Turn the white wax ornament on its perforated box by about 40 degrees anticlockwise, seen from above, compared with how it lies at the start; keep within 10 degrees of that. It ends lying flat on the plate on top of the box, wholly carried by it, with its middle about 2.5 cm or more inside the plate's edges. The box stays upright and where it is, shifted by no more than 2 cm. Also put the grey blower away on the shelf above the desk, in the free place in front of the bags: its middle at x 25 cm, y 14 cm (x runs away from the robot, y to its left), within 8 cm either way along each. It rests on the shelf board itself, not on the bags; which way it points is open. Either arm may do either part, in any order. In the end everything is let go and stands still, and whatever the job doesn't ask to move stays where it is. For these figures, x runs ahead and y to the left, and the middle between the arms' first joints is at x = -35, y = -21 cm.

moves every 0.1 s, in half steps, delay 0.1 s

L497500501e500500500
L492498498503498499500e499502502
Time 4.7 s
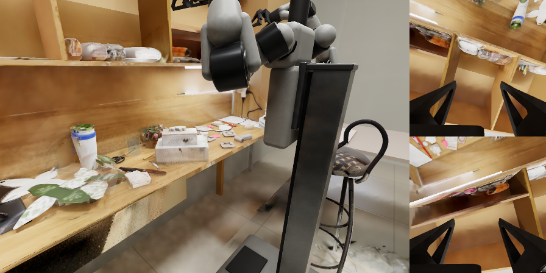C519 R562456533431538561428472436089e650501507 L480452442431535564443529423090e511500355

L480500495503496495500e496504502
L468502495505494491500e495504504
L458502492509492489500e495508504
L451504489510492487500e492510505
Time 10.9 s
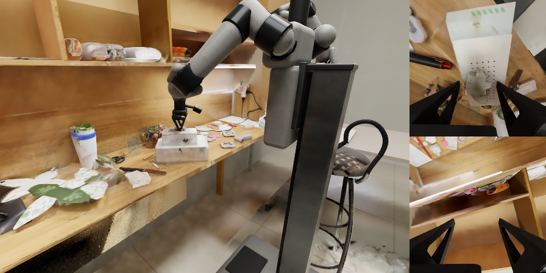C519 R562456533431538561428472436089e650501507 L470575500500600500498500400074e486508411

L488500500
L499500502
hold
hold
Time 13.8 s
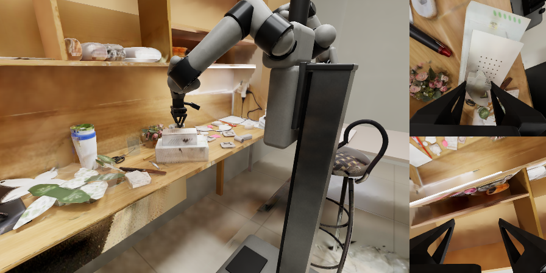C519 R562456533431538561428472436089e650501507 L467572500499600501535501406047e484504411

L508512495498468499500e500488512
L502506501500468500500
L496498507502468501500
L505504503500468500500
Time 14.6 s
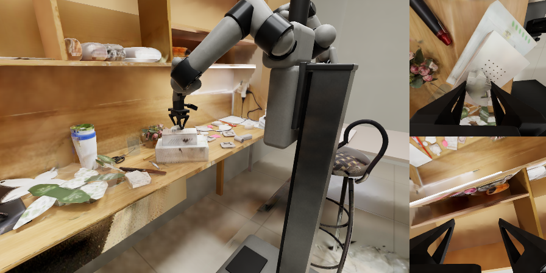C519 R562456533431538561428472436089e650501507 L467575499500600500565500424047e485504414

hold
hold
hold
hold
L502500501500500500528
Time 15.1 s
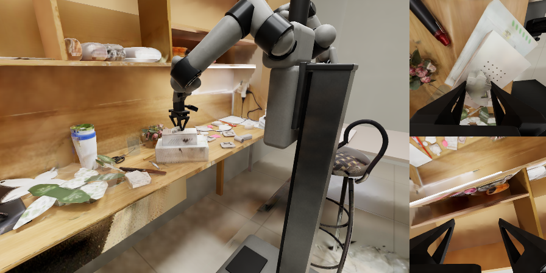C519 R562456533431538561428472436089e650501507 L468576499500600500565500424047e485503414

L503500499500500500528
L501500498500500500518
hold
hold
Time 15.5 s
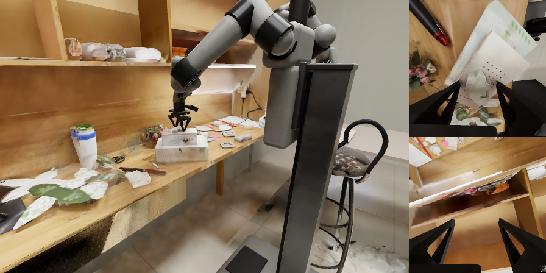C519 R562456533431538561428472436089e650501507 L468576499500600500565500424073e485503414

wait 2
L501466498
L501430498
L505406487
L506408474
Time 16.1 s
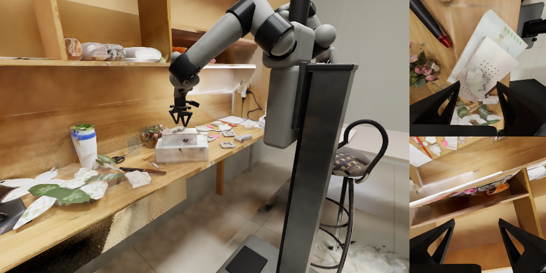C519 R562456533431538561428472436089e650501507 L470568499500600500564500423073e484500413

L503448476e490450478
L495484488e495472492
L496500495
L498502496
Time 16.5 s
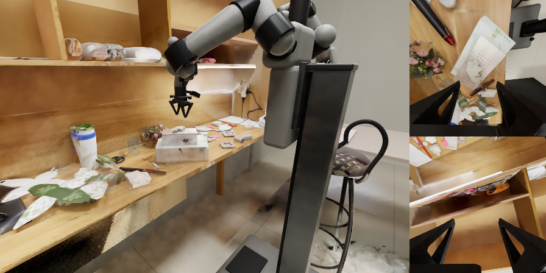C519 R562456533431538561428472436089e650501507 L471558497500600501564501423073e482492410

L498504496
L498504496
L498502496
hold
hold
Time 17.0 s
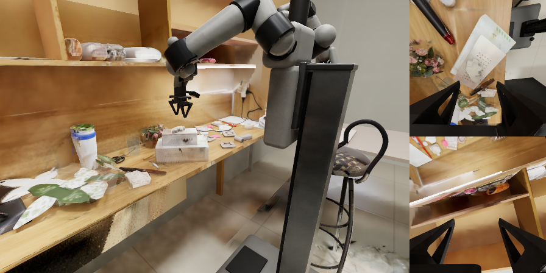C519 R562456533431538561428472436089e650501507 L470558496499600500564501424073e482492410

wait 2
R499500502e500500500
R496502507495500501500e499500502
R494504515489500503500e497498505
R487506525484500504500e495498509
R483506532482502508500e494498510
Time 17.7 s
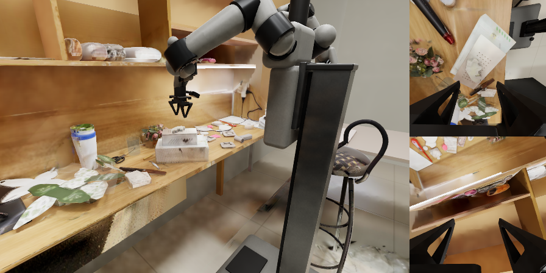C519 R561457535431541559428469438089e650501508 L470558496500600500564501424073e482492410

R479508536476502509500e493496512
R476514541473502510500e494496515
R472518551469504509500e492496518
R469524556466506510500e489494519
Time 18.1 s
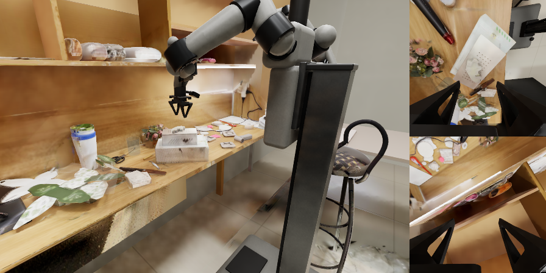C519 R557460543430548552429454447089e648501510 L470558496500600500564500424073e482492410

R467530560464508509500e489494519
R465540563463510508500e489496519
R463550566460512509500e488496521
R463558566460514509500e488496521
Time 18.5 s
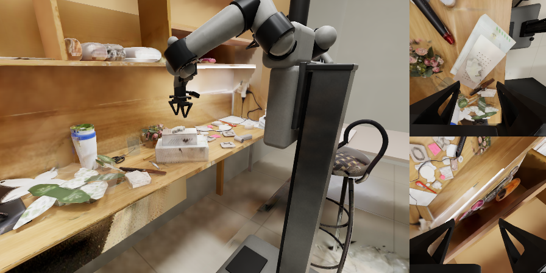C519 R550469556430557542429438467089e646500514 L470558496500600500564500424073e482492410

R465568567459516506500e488496521
R465580567459518503500e485494521
R467590564461520500500e485494521
R472602560462522498500e486494520
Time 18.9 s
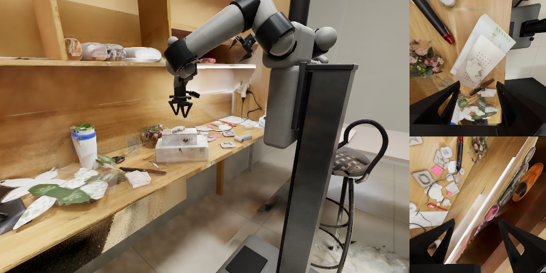C519 R543486570433567531429430497089e644500518 L470558496500600500564500424073e482492410

R477612554463524497500e487496518
R483622548465526493500e486496515
R489628538467526490500e486496515
R499630530469526486500e487494513
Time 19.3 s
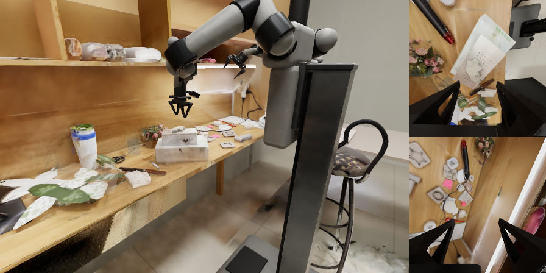C519 R538513579441578521428437529089e641500521 L470558496500600500564500424073e482492410

R508634521471526485500e488496512
R518634513475526483500e489496510
R528634503477526480500e490496508
R537630496481524477500e491494507
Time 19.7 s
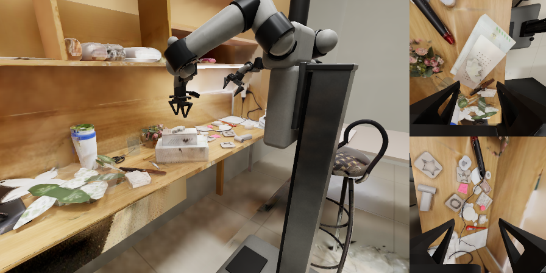C519 R541542582454588513429455554089e639500523 L470558496500600500564500424073e482492410

R544624489484522476500e491494507
R550616483486522476500e494494506
R556604480490520478500e495494504
R560594477493518477500e496494502
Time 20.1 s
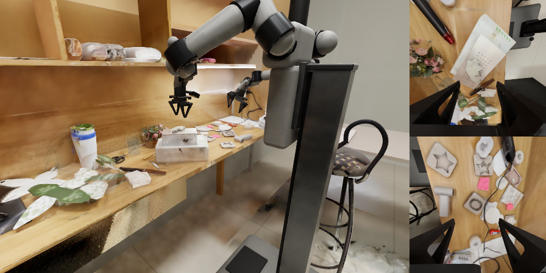C519 R551569577472596506433476570089e637499524 L470558496500600500564500424073e482492410

R564586475494516475500e496494502
R561578471494512478500e496496502
R555560477498510480500e497494501
R552550482499510483500e497494501
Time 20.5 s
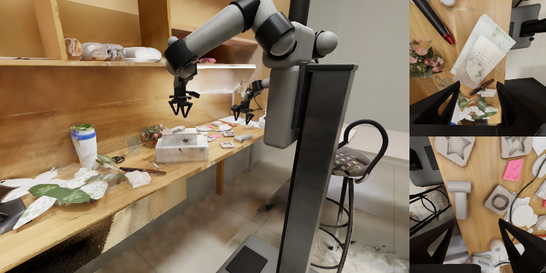C519 R563588569488599501437492577089e637499524 L470558496500600500564500424073e482492410

R545540483499508486500e497494501
R538528490501506487500e499494502
R529518494501504491500e499496502
R515508502e500496500
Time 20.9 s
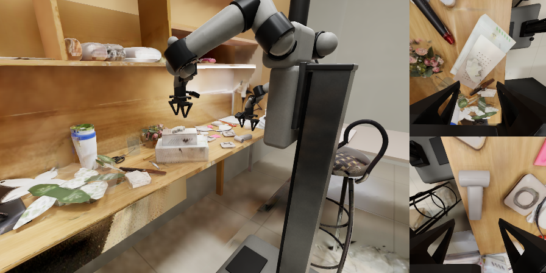C519 R571596564498600499440500580089e636498524 L470558496500600500564500424073e482492410

R510504503e500498500
R507502504
R504500505
R503500502
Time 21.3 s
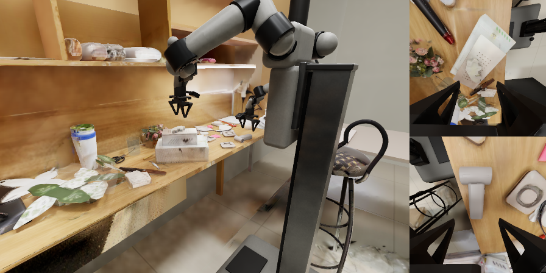C519 R573596565499600500441500581089e636498524 L470558496500600500564500424073e482492410

R503500502
R502500504
hold
hold
R503526499501500498475
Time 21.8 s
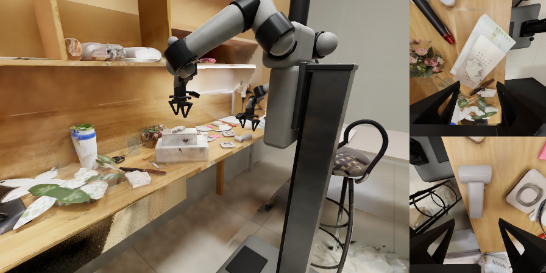C519 R573596565499600500441499581089e636498524 L470558496500600500564500424073e482492410

R504544498501500498475
R502552489497500498487
R497536485
R496524491
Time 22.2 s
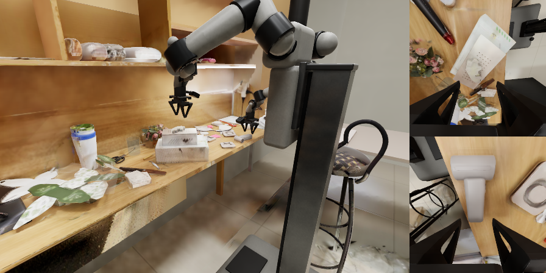C519 R574603566501600502442499581063e636504523 L470558496500600500564500424073e482492410

R496522495
R498526492
R497522489
R496520491
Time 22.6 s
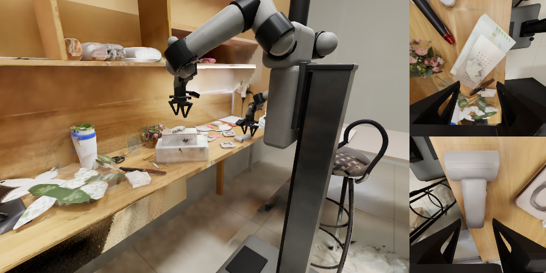C519 R574607566501600502442499581063e635508522 L470558496500600500564500424073e482492410

R497518494
R495518492
R495516492
R497510494
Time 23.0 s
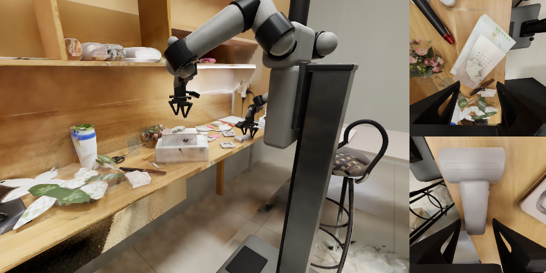C519 R574610566501600502442499581063e634510521 L470558496500600500564500424073e482492410

R497506494
R497502494
R497502494
R497502494
R497502494
R498500496
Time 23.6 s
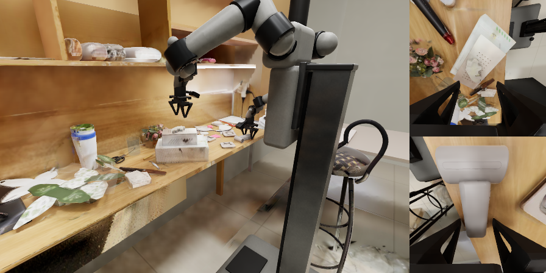C519 R574611566501600501442499581063e634511521 L470558496500600500564500424073e482492410

hold
hold
hold
R498500499500500500460
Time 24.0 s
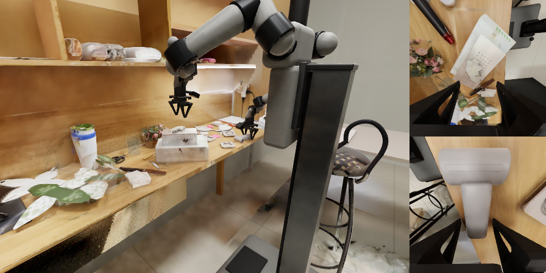C519 R574611565501600501441500581063e634511521 L470558496500600500564500424073e482492410

R498500499500500500460
R500500500500500500460
R500500500500500500464
R500500500500500500464
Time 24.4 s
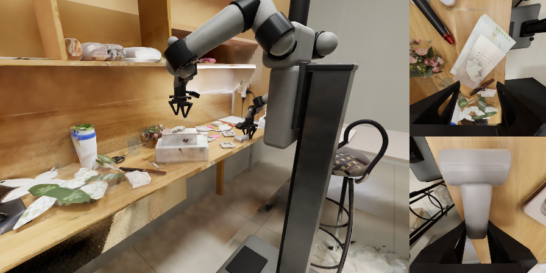C519 R574611565501600501441500581036e634511521 L470558496500600500564500424073e482492410

R500500500500500500464
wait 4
R500470500 L514494508506502490495
R500440500 L527486514512506479495
R500442504 L522488510510504483494
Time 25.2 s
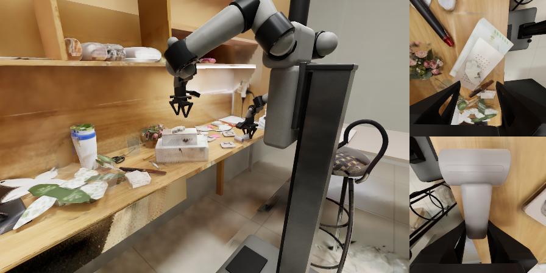C519 R574609563501600499441501581036e634509521 L472557497505600502564499423070e482492409

R495440509500502507490 L521492508509504484500e498492492
R484434495496504514490 L526490511511506481500e498492492
R480422495497502517490 L522482513511506481500
R473430491494504522490 L524478519515506479500
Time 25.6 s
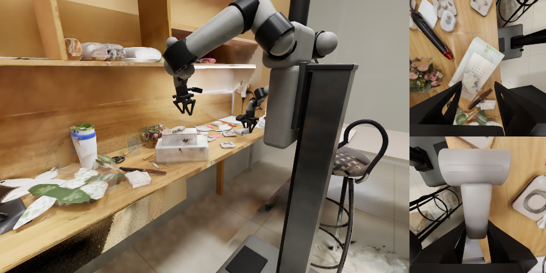C519 R572598561495600495442501582036e637498524 L478555499518598509560496420065e482493407

R466440480491504527490 L535482519516508472500
R473462486493502519490 L529494510509506480500
R471464485492502521490 L526490511511504481500
R459460476487506530490 L536480517516506472500e501508494
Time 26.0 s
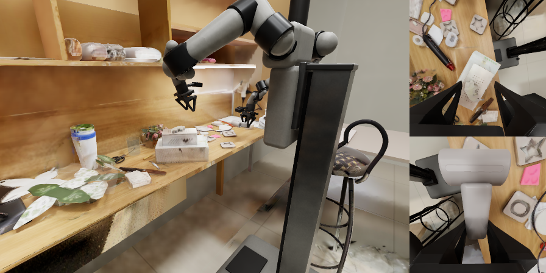C519 R566588556479597487444499583036e638486526 L483551502533593517556495418065e482495405

R451450476487506534490 L542476520518508469500e501512494
R452450474487506534490 L537478520517508471500
R451452473487506534490 L536478521518508469500
R451452473487506534490 L543480518518510466500
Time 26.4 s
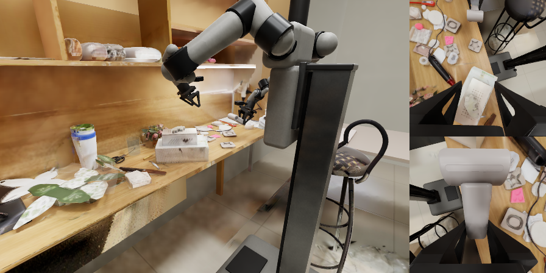C519 R557581549457588478448497586036e637480526 L490546506552581526551495414065e482498404

R449450472486506536490 L546480520518510466500
R452450472486506536490 L545478522517508468500
R452452472486508536490 L545478522517508468500e507524511
R452452472484508535490 L546476520519510467500e509524512
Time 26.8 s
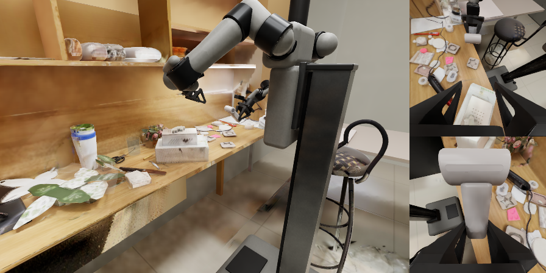C519 R547572541437571470452495588036e637478526 L499541510571564531544495410065e484505405

R448452470484508535490 L541476522518508469500
R448452467483508536490 L543478521518508469500
R447452464483508536490 L542476520518510469500
R449456461481508535490 L542476520518510469500
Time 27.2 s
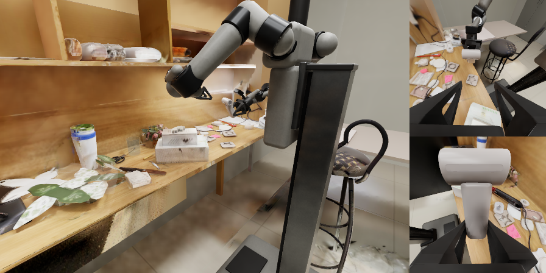C519 R538564534421551466457494590036e638481526 L507536514584543533537498407065e486510408

R448454462482508538490 L527486514511506481500
R450452463482508538490 L510494506504502493500e497492505
R467470478487506522490 Le490480501
R472472481489504519490
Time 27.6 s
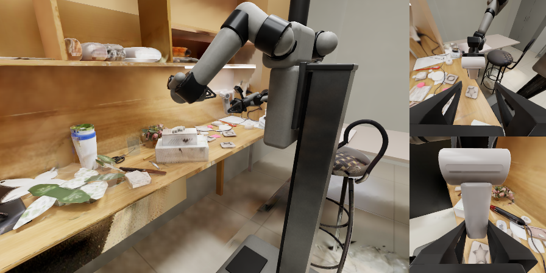C519 R530557527411528464462496592036e638490525 L512534516590530532534499406065e488514411

R471470483491504520490 L497498501
R469466482489506523490
R477474489492506518490
R480476491494504515490
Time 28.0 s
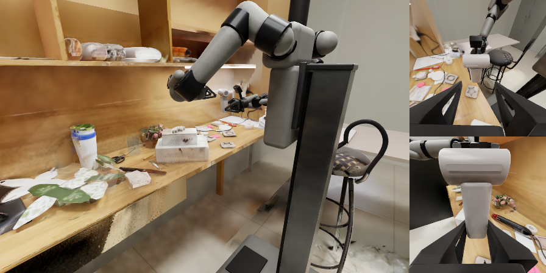C519 R525553522408515464464499593036e639496523 L512534516590531532534499406065e487513411

R482478494495504513490 Le493482500
R482478494496504511490 Le492480502
R484480495497504510490
R486482496497502510490
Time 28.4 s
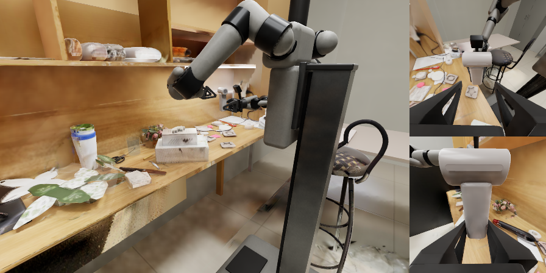C519 R523551520407508465465500594036e639500522 L512534516590531532534499406065e487511411

R487482495496502511490
R487482495497504512490
R492486498498502508490
R496490502
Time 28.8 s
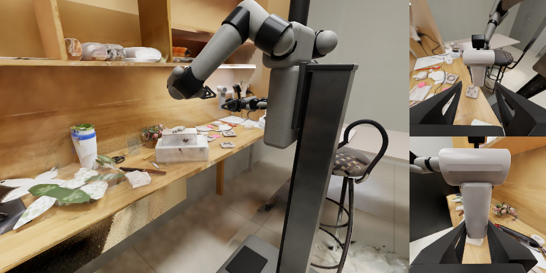C519 R521549519406502466466501594036e639503521 L511534516590531532534500406065e486511411

R497492505 Le495488501
R497492505 Le495488501
R497492505
R497492505
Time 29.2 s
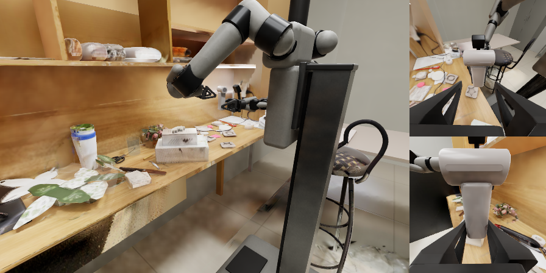C519 R521549519406502466466501594036e639504521 L512534516590531532534499406065e486509411

R498494503
R499496502
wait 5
L521508508
L539514513
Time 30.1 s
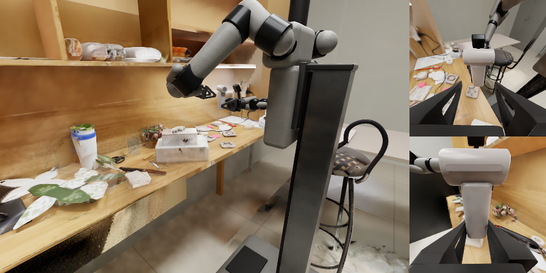C519 R520548519406501466466500594036e639504521 L512534516589531533534500406065e486509411

L545516515
L532506512
L525508508
L524510507
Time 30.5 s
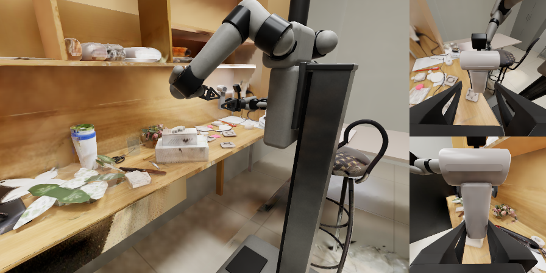C519 R520548519406501466466500594036e639504521 L517536519589531533535500406065e487510412

L528510507
L524508507
L520508505
L519506504
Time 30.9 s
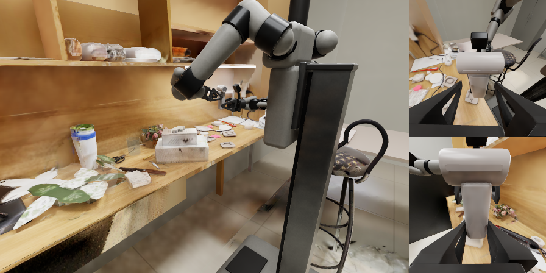C519 R520548519406501466466500594036e638504521 L521537520589531533535500406065e487511413

L519506504
L520506505499500502500
L516506505
L511504502
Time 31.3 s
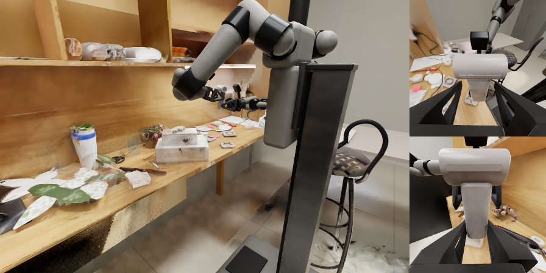C519 R520548519406501466466500594036e638504521 L523538521589532533535500406065e488512414

L504502500
L503504499
L504504500
L504504500
hold
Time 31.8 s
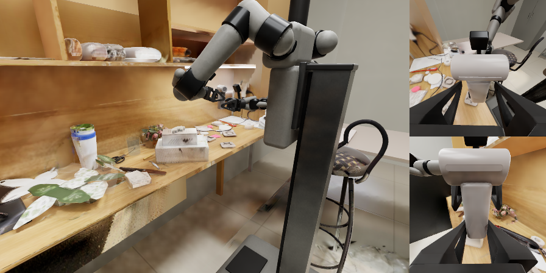C519 R520548519406501466466500594036e638504521 L524538521589532533535500406065e488512414

hold
hold
hold
hold
L500500500500500500460
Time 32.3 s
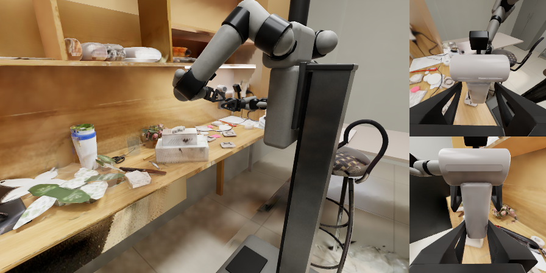C519 R520548519406501466466500594036e638504521 L524538521589532533535500406065e488512414

L500500500500500500460
L500500500500500500460
L500500500500500500465
L500500500500500500465
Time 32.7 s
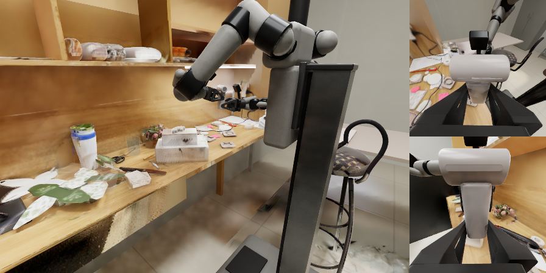C519 R520548519406501466466500594036e638504521 L524538521589532533535500406037e488512414

L500500500500500500465
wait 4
R500500500500500500538
R500500500500500500538
R500502500500500500534
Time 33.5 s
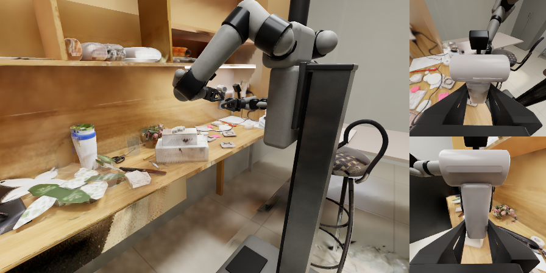C519 R520547519406500466466500594049e638504521 L524539521589532533535500406037e488512414

R502508501501502498514 L500496500
R502508501 L499496502
R502506501
R500506500
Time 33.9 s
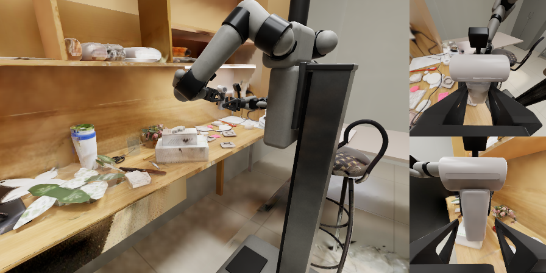C519 R520547519406500467467500594073e638504521 L524539521589532533535499406037e488512414

R501504498
L474488489
L447478480
L447482483
